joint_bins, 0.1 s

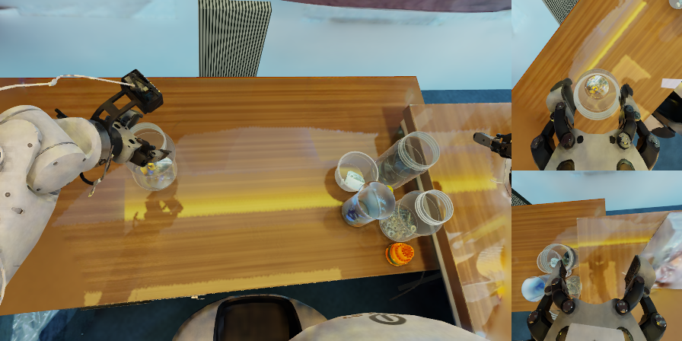R joints -64 8 57 -112 6 19 28, 467 -447 260, 71 0 -70, 0 -100 0, 111. L joints 65 -31 -71 -102 25 -27 -56, 464 289 216, 44 -46 -77, -72 -69 0, 77. Camera 153 186 873, 35 -15 -93, -5 -99 14

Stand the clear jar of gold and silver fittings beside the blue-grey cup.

128 128 128 128 128 128 128 238 130 125 131 114 130 138 124 112
